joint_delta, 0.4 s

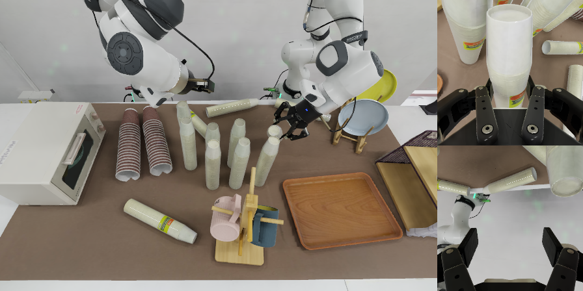R joints 33 15 -15 -80 36 65 39, 413 -87 337, -61 32 -73, -29 -94 -17, 76. L joints -1 -9 -18 -128 -42 118 62, 478 189 200, -3 -55 -83, -80 -49 36, 48. Camera 976 -44 797, -59 3 -81, 2 100 2

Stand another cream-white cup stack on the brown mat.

R577253573134351780365499 L412402511337075721868460
